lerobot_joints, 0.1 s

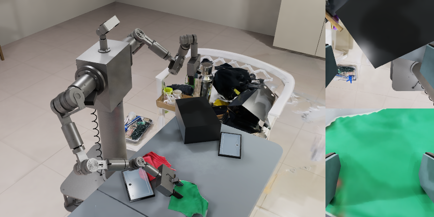R joints 125 -71 12 67 -7 -35 -107, 528 -263 24, 71 20 -68, 28 -96 0, 73. L joints -138 -74 119 -114 -53 140 -55, 395 407 312, 3 0 -100, 0 -100 0, 82. Camera 878 -1468 1406, -29 77 -56, 94 35 0
{"right_j1.pos": 125.3, "right_j2.pos": -70.8, "right_j3.pos": 12.1, "right_j4.pos": 66.9, "right_j5.pos": -7.5, "right_j6.pos": -34.8, "right_j7.pos": -107.4, "right_grip.pos": 89, "left_j1.pos": -137.9, "left_j2.pos": -73.7, "left_j3.pos": 119.0, "left_j4.pos": -114.1, "left_j5.pos": -52.7, "left_j6.pos": 139.7, "left_j7.pos": -55.4, "left_grip.pos": 100}

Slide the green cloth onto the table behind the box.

{"right_j1.pos": 124.6, "right_j2.pos": -69.8, "right_j3.pos": 12.5, "right_j4.pos": 67.8, "right_j5.pos": -7.8, "right_j6.pos": -34.8, "right_j7.pos": -107.2, "right_grip.pos": 89, "left_j1.pos": -137.9, "left_j2.pos": -73.7, "left_j3.pos": 119.0, "left_j4.pos": -114.1, "left_j5.pos": -52.7, "left_j6.pos": 139.7, "left_j7.pos": -55.4, "left_grip.pos": 100}
